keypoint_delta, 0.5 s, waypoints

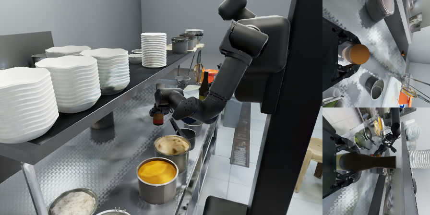R 275 497 1386, -88 37 -28, -31 -2 95, 69. L -22 592 1242, -18 66 73, 97 0 23, 67. Camera 701, 0 40 92, 100 0 0

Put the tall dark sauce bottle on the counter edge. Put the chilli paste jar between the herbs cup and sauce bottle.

R503573486485498541512500463 L543485545479500489557500518
